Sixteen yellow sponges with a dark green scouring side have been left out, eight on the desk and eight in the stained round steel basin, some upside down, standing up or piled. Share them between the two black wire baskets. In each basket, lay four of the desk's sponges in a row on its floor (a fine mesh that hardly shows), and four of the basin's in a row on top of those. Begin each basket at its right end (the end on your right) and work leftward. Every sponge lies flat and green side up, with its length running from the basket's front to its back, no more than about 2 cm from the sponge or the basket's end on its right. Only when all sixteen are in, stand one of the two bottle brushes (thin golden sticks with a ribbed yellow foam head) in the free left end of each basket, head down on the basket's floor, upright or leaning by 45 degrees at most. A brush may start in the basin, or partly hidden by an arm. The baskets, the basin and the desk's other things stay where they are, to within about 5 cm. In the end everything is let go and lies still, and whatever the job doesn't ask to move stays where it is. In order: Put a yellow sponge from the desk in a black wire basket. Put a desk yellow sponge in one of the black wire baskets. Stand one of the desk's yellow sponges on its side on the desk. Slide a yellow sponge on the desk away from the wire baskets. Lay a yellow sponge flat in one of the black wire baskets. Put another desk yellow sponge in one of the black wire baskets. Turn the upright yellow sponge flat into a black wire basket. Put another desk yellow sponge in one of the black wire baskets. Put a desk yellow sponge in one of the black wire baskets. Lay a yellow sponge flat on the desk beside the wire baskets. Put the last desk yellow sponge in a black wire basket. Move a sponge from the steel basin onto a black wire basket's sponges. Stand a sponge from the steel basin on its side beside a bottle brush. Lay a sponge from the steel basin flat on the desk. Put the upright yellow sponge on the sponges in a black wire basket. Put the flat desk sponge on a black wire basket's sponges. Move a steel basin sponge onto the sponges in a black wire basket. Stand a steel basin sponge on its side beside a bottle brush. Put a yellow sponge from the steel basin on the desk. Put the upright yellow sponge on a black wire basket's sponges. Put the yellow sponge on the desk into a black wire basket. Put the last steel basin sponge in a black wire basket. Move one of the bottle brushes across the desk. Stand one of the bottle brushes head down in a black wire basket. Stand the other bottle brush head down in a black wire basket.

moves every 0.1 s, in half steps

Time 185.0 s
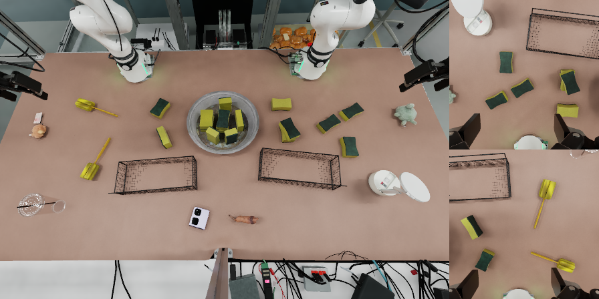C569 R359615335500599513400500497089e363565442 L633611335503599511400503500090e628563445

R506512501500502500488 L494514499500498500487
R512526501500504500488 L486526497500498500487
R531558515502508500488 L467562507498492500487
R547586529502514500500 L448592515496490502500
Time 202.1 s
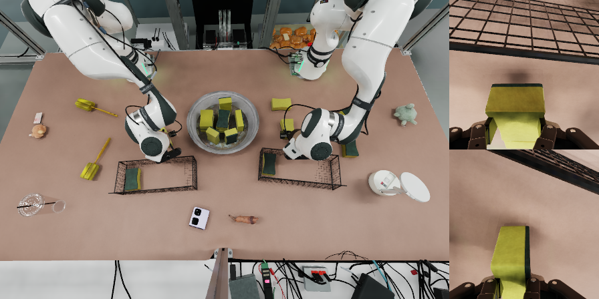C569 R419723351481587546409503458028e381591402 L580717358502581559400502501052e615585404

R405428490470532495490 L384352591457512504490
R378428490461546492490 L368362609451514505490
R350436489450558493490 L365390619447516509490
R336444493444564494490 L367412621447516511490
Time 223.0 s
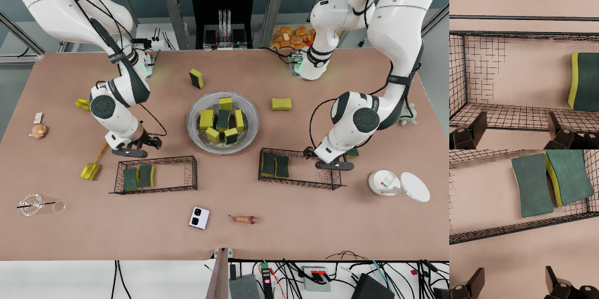C569 R413704332499600505401498511077e372574421 L605705316504600501401504509077e623575414

R573526674564526486500 L665524573499496508500
R576524679564526482500 L663524575499496508500
R580522679564528480500 L665520575497496508500
R584520680565528478500 L661514575497496508500
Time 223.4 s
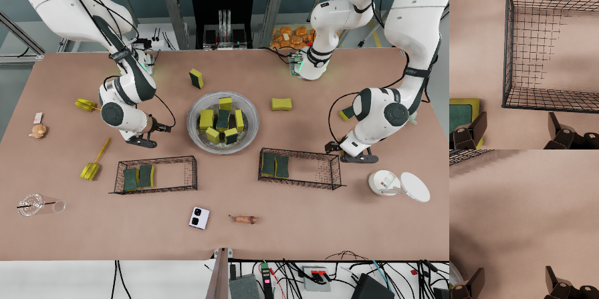C569 R422707359507594535403498524077e373574421 L632711324503600502400503507077e629573418

R584518680565528476500 L657510572497496508500
R586518678563528474500 L636508564497498506500
R586516678563528472500 L615504556495498506500
R584514676561528470500 L576500542495498506500
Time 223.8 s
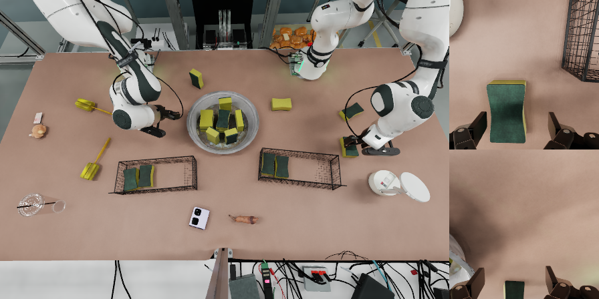C569 R432711386521578559407497538077e373575420 L654714332503600502400503506077e635572420

R584510676562528466500 L547498533495498506500
R585508672558526462500 L518492524495500506500
R583506667556526460500 L502490518495500506500
R576502644548524461500 L494488516495500506500
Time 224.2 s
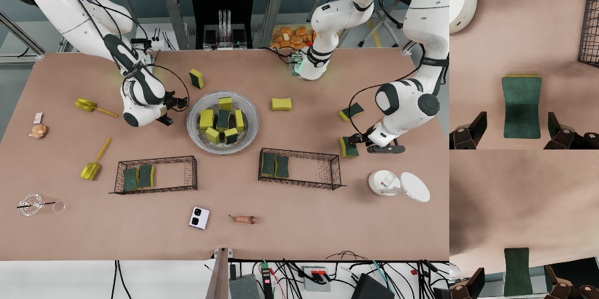C569 R441714413539555574413495549077e374577415 L659714334503600503400502506077e636572421

R568498626542522462500 L494488516493500505500
R555494586532518467500 L494488516493500505500
R544490557523516472500 L494488516495500506500
R538486524512512479500 L494488516495500506500
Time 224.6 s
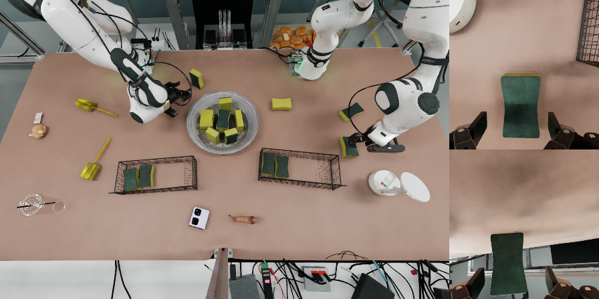C569 R445716428548539578416495554077e373582410 L659714335502600502400502506077e636571422

R534484505508510483500 L497488514496500504500
R530482497504508484500 L499492510
R531482495502506484500 L497496506
R531482495502506484500
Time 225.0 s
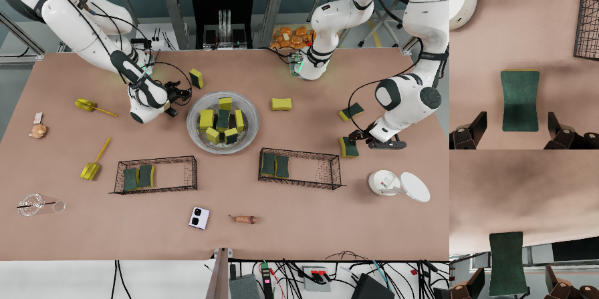C569 R446715428549538578417495555077e373582409 L659712337500600500400501506077e635570424

R531482495502506484500 L496502498
R524484496503506488500 L498504496
R516490498503504492500 L498504496
R508496497 L500504496
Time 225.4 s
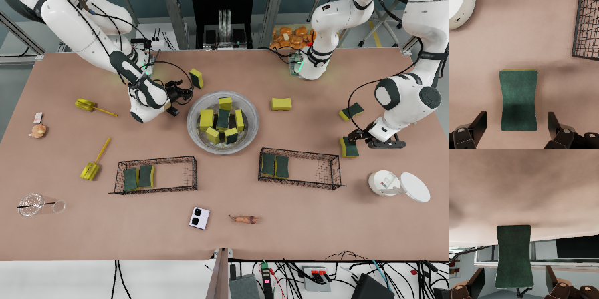C569 R449713428553535577418499557077e372582408 L658712337500600500400501506077e635570425

R504500498 L502504496
R504500498 L502504496
L502504496
L500504496
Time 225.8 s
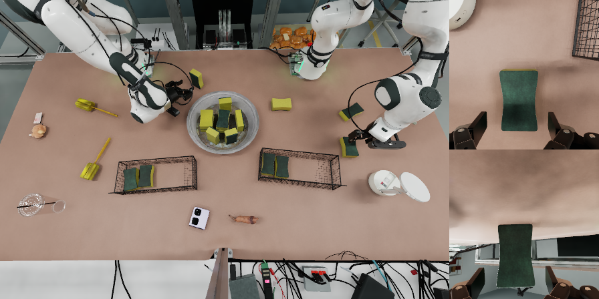C569 R449713428554534577418500557077e372583408 L658712337501600500400501506077e635570424

L500504496
L500504496
L500504496
L500504496
R511508511 L503518490
R524514521 L503532486
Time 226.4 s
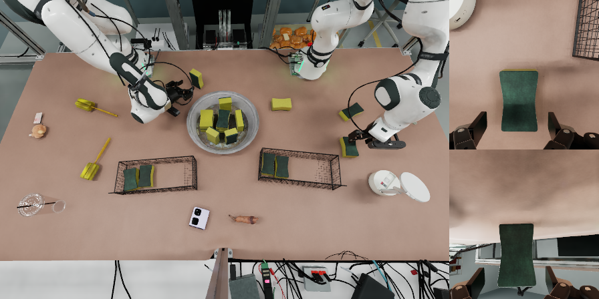C569 R450713428554533577418500557077e372583407 L658713337501600499400501506077e635570424

R540526540 L503556486
R550538557 L503574486
R548542563 L503576488
R538542564 L503570488
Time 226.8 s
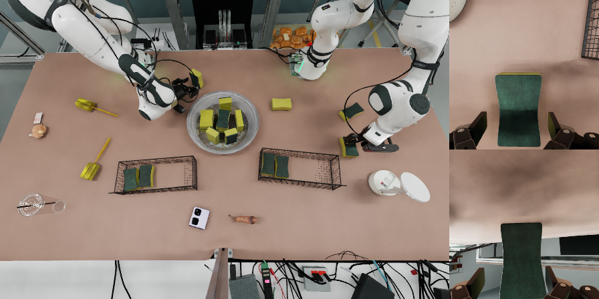C569 R458716435555532577418499558077e375586405 L659722336501600499400501506077e637574418

R521534548 L501550490
R508528535 L501532490
R498520520494500501460 L499512492500500502460
R493516511494500501460 L499500494500500502460
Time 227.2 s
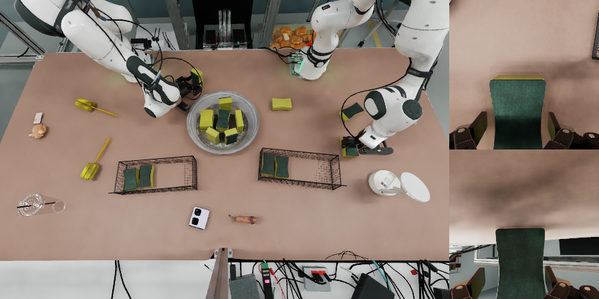C569 R461718439554531578418499557068e378588403 L659728336501600500400501505068e638577413

R489512509494500503460 L498496496500500502460
R489512507494500503460 L498494498500500502460
R489512507494500503460 L498494500500502502460
R489510507494500503460 L498494500500502500460
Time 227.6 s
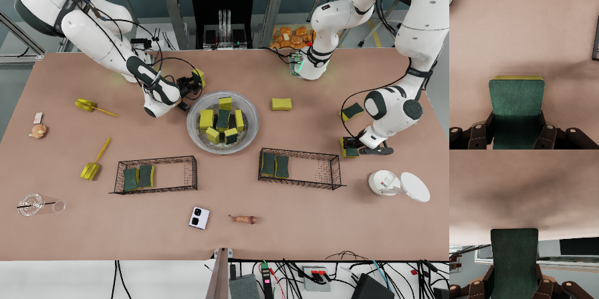C569 R461718440555531578418499558051e378588403 L659728336500600500400500505052e638577413

R483500508494500503460 L497482506500502500460
R479486510496498504490 L495472510
R475452491491496505490 L481432506
R473418471487494509490 L468392501
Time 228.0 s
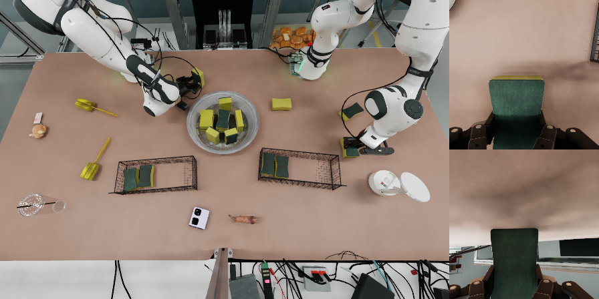C569 R460717440555532577418500558051e377586406 L658726335500600499400500505052e637576415

R461390428476488516490 L431350489
R449376392465484525490 L400320480502502500490
R432394356454476534490 L365328466502504500490
R427412332446474537490 L345350460
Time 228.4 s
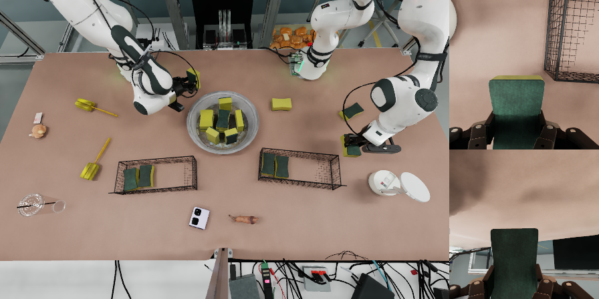C569 R455703424546549574414503551051e376574422 L643704329499600499400499507052e631569425

R428440318444474538490 L340394455502504498490
R431460312446474535490 L344432452504504496490
R431476308447474531490 L349474440505504494490
R436484304449476529490 L353502427505502494490
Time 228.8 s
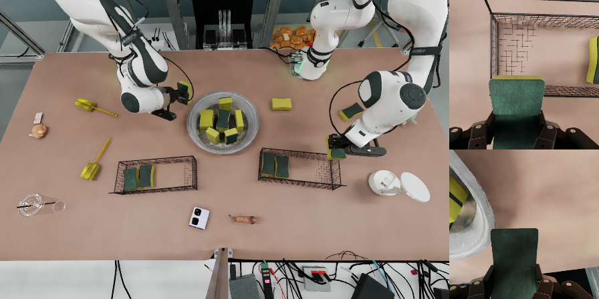C569 R446697397527575560407503537051e375569431 L617693322497600498401497510052e626568427

R438492299447476527490 L358532419505502492490
R445498295445478527490 L360552415505502492490
R449508294443476522490 L379560425505502492490
R451514292442478520490 L396558433505502492490
